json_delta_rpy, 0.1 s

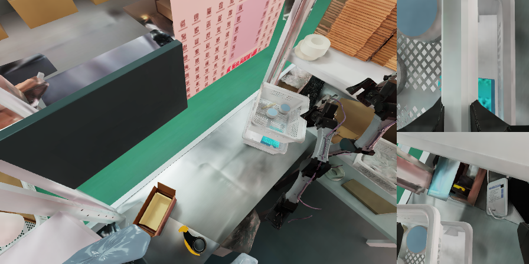R 130 -394 498, 52 -77 -38, -83 -35 -43, 87. L 258 -261 290, 55 -60 -59, -83 -32 -45, 12. Camera 255 707 1260, 36 -36 -86, -71 -70 -1

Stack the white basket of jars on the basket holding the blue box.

{"left": {"position": {"x": 0.6, "y": -1.3, "z": -5.8}, "rotation": {"roll": -0.7, "pitch": 0.3, "yaw": 0.1}, "grip": 0.00}}
